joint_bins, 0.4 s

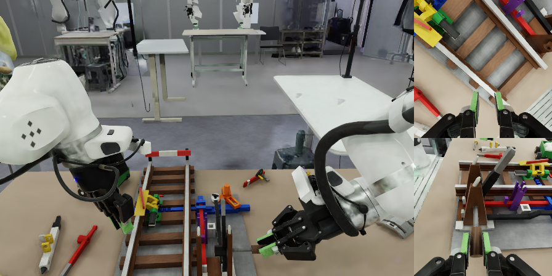R joints 27 -12 -16 -154 74 122 -135, 364 -146 85, -4 86 -50, 100 5 1, 17. L joints -57 -23 28 -146 -1 135 12, 383 148 125, 3 -26 -96, -63 -76 18, 23. Camera -108 -34 557, 90 1 -43, 1 -100 -1

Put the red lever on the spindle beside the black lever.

128 128 128 128 128 128 128 1 162 112 108 97 158 148 80 70
